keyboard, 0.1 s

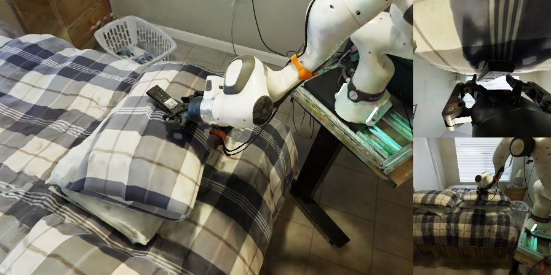R -98 728 652, -67 55 51, -58 4 -81, 86. Camera 1028, 0 80 60, 100 0 0

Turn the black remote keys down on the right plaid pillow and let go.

> d4 f1 s3 i2 e1 j3 x1
